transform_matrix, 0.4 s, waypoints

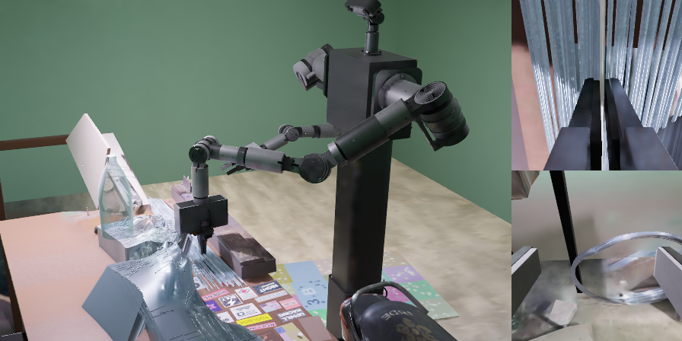R 366 -413 39, 92 1 -39, 0 -100 -3, 60. L 628 171 19, 0 0 -100, 99 14 0, 2. Camera 1031 1739 857, -32 -88 -34, -94 34 0
right matrix: 0.387 -0.002 0.922 0.366 -0.024 -1.000 0.008 -0.413 0.922 -0.025 -0.387 0.039; gripper: 0.060
left matrix: -0.143 0.990 -0.003 0.628 0.990 0.143 -0.001 0.171 0.000 -0.003 -1.000 0.019; gripper: 0.002

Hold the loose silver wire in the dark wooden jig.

right matrix: 0.472 0.186 0.862 0.395 0.168 -0.979 0.119 -0.382 0.865 0.088 -0.493 0.055; gripper: 0.019
left matrix: -0.147 0.989 -0.010 0.628 0.989 0.147 -0.003 0.169 -0.001 -0.010 -1.000 0.019; gripper: 0.000
